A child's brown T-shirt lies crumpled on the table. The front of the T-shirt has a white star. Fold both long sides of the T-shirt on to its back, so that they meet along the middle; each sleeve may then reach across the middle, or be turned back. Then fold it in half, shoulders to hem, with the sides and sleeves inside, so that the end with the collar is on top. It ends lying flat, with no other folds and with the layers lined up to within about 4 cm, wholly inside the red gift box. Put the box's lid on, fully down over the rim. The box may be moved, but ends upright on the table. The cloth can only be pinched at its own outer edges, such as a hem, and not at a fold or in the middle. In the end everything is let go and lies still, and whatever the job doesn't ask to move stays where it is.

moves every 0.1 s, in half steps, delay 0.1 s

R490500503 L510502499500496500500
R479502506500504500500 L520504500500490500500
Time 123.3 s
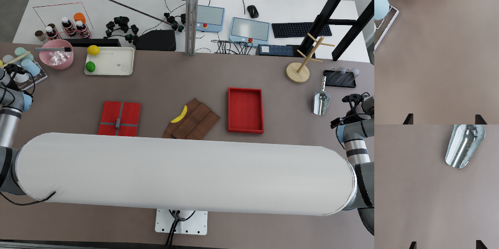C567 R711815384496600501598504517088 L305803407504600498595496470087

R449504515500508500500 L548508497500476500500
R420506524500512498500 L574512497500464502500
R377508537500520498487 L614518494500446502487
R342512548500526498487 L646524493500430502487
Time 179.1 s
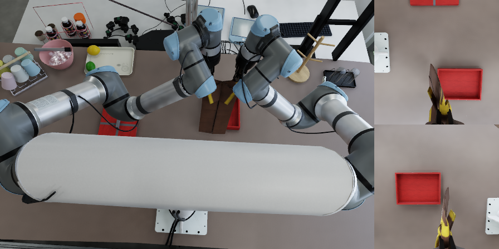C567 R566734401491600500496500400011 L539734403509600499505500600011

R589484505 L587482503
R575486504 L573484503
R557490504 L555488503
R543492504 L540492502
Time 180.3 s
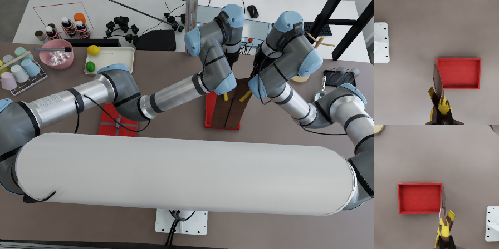C567 R579731402491600500495500400011 L552731404509600499505500600011

hold
hold
hold
hold
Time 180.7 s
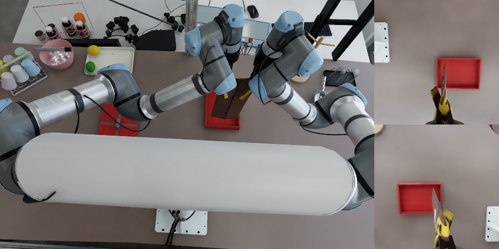C567 R579731402491600500495499400011 L552731404509600499505500600011

hold
hold
hold
hold
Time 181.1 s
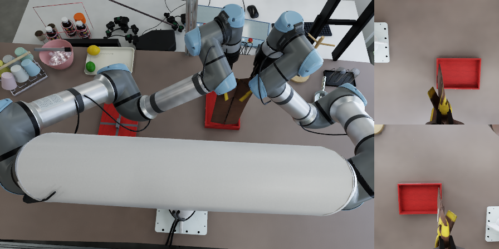C567 R579731402491600500495499400011 L552731404509600499505500600011

hold
hold
hold
hold
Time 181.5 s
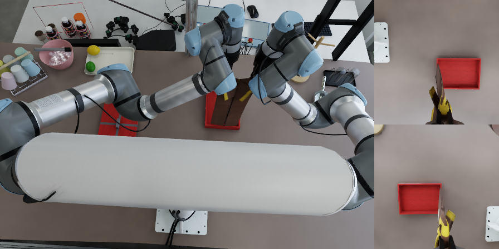C567 R579731402491600500495499400011 L552731404509600499505500600011

hold
hold
hold
hold
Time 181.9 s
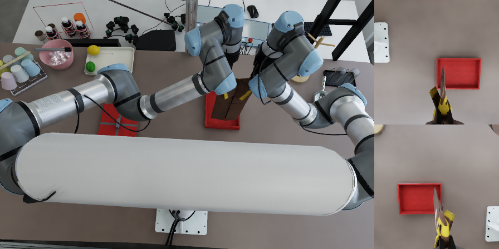C567 R579731402491600500495500400011 L552731404509600499505500600011

hold
hold
hold
hold
